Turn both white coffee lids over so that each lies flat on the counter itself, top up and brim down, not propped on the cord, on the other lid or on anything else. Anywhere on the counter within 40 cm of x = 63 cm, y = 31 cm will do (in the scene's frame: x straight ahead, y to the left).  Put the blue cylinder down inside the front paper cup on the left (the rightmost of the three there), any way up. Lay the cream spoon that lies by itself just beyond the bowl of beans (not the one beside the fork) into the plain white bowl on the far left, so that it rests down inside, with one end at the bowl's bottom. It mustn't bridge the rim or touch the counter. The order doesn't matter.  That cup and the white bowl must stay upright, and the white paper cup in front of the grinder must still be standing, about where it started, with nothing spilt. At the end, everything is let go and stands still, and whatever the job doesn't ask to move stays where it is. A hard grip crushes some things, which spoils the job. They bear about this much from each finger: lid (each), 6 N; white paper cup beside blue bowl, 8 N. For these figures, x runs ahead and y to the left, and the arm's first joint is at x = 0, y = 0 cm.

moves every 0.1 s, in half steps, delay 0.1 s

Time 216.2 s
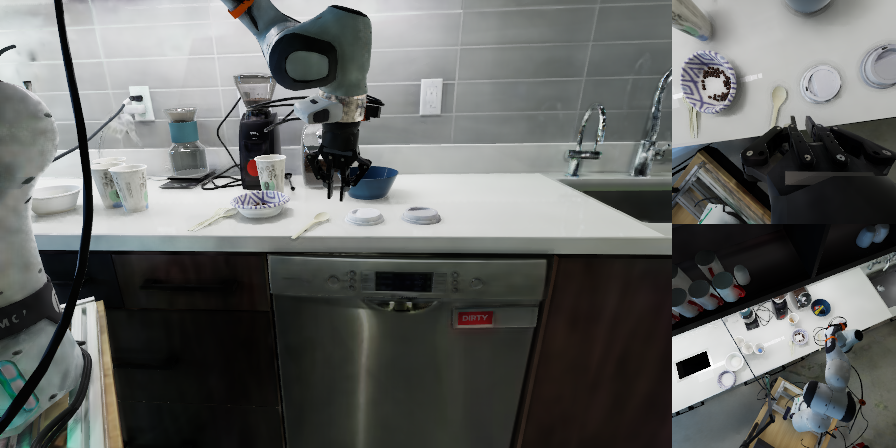C519 R498555446492597522595514472024e414433380

R430510487479520495500
R451506488489516497500
R460504487492514497500
R462502488493514499500
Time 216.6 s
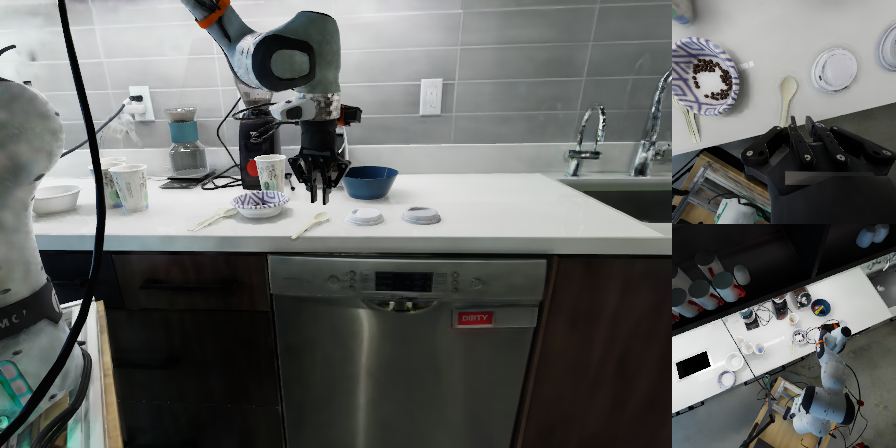C519 R490557445498600508593505464024e410431378

R462500488493514499500
R460500492493512499500
R457502491494512501500
R457502491494510501500
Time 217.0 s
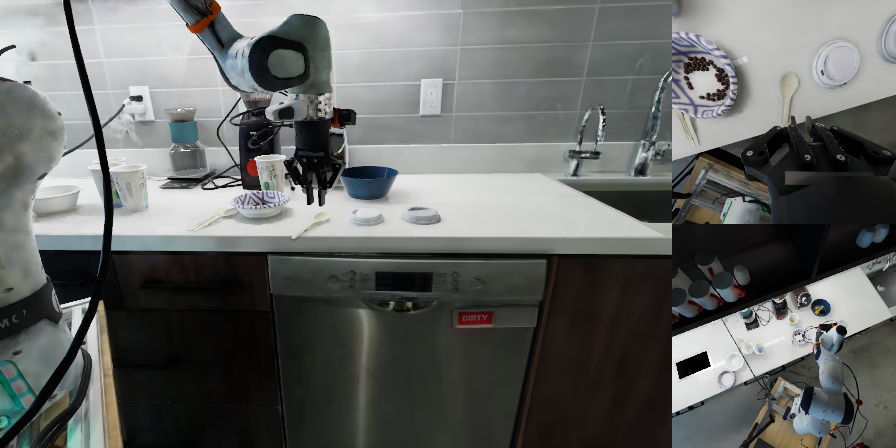C519 R488558445501600502592500461024e409431379

R459502490495510503500
R465500489497508504500
R468498487500508504500
R473496487500506504500
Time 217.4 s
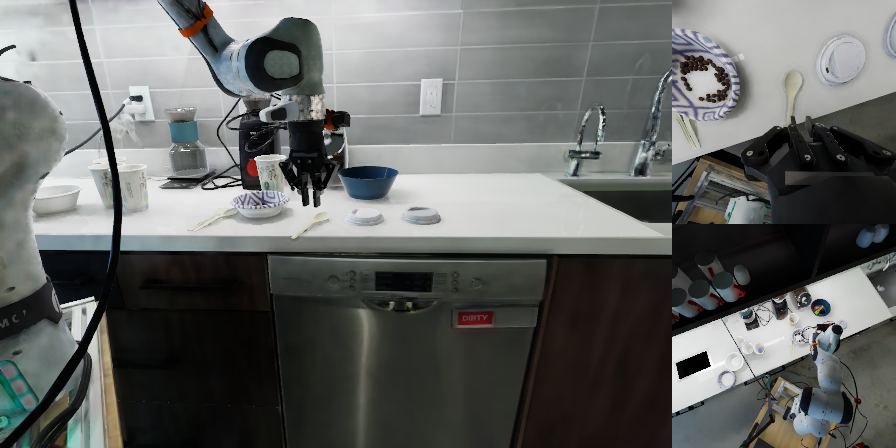C519 R486559446502600499591497459024e408431379

R475496486503506505500
R474496489503506505500
R474496489503506505500
R475494491503504505500
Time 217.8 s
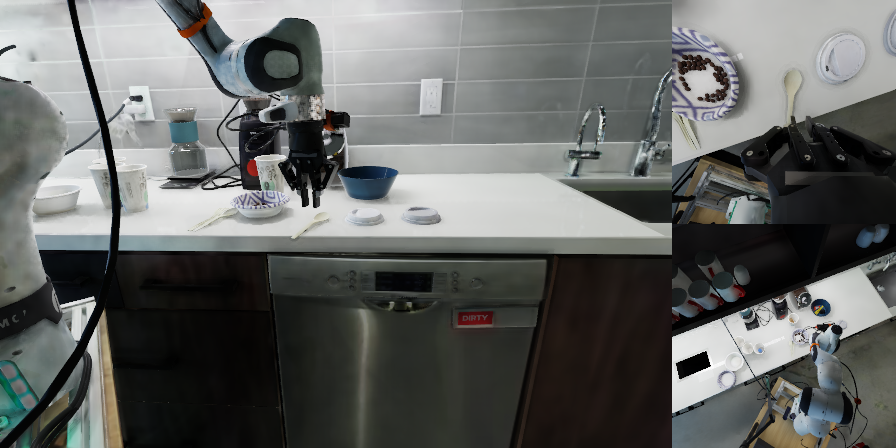C519 R485559445502600499591498458024e408431378

R481494494
R489494497
R496496497
hold
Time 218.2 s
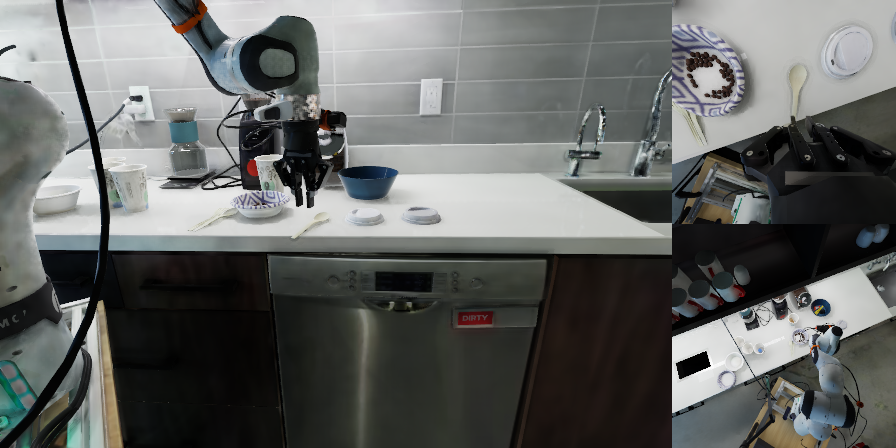C519 R482558444500600500590500457024e408430375

hold
R504502503
R504502503
R504502503
R505502502
R505502502
R505502502
R505502502
R505502502
R505502502
R505502502
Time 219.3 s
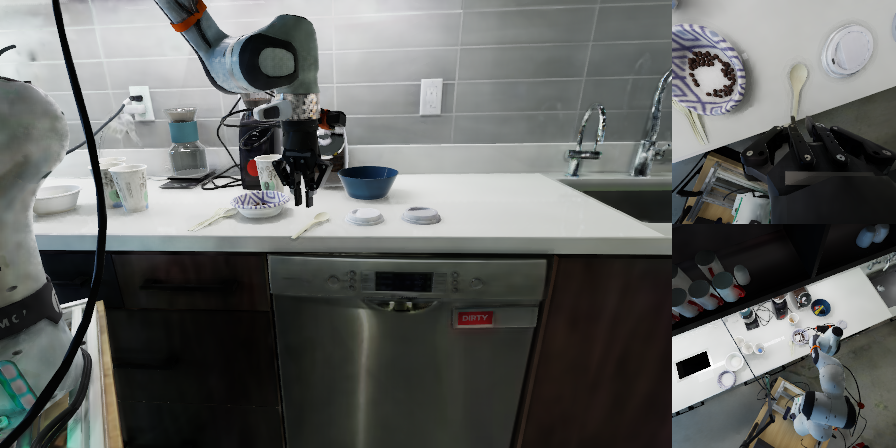C519 R482558444500600500590500457024e408430375

R504500503
R504500503
hold
hold
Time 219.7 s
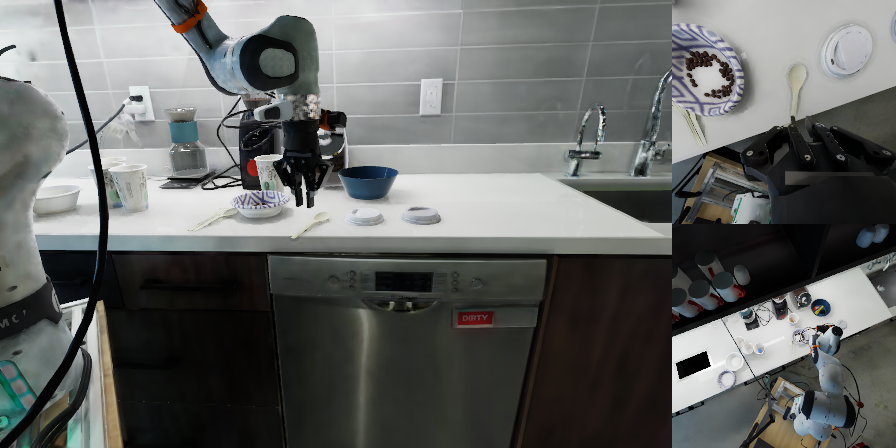C519 R483558444500600499590500457024e408430376

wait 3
R495524498500504500500
R491542496
R491548496501506502500
R495554498
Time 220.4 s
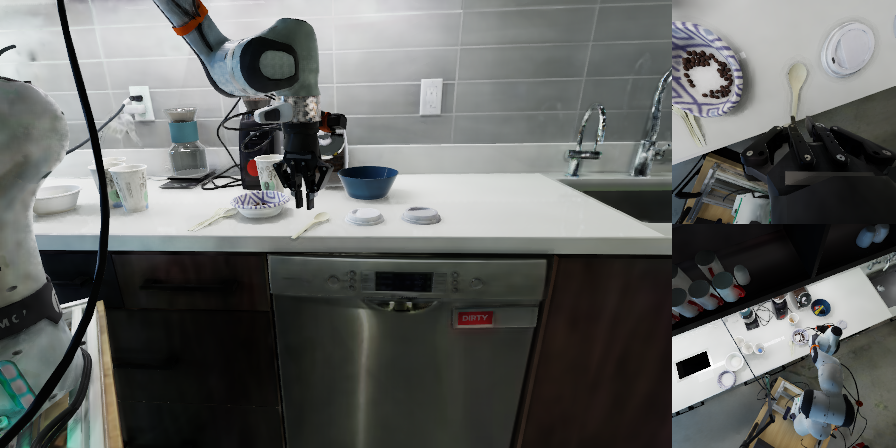C519 R482561443499600498590500455024e408431378

R500554500
R504550500
R504544498505498497500e487516540
R504538498505496497500e487514536
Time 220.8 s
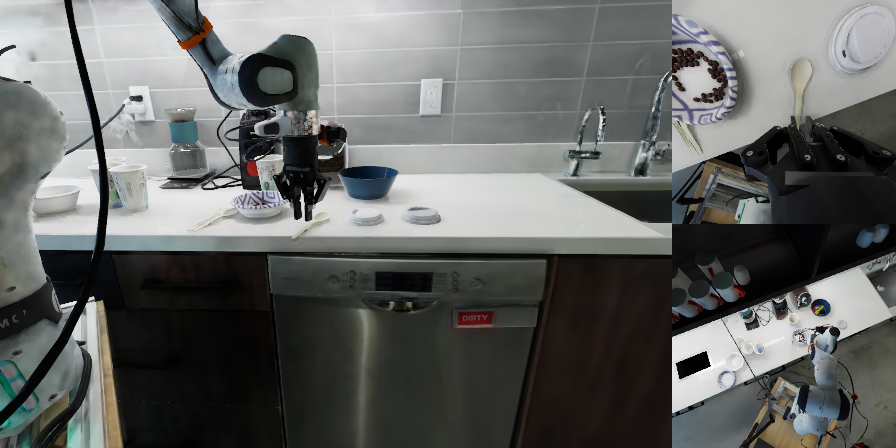C519 R481566443499600497588500453024e407432383

R504526498505496497500
R505522497504496495500
R506520499505496497500
R506518499507496496500
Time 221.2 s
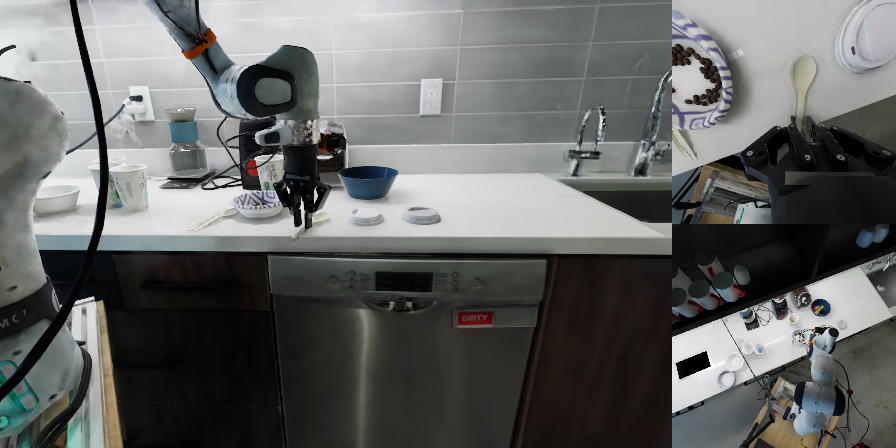C519 R481570443499600497588500453024e406434387

R506516499507496496500
R506516499505498497500e489508517
R504516498505498497500e487508518
R504512498505496497500
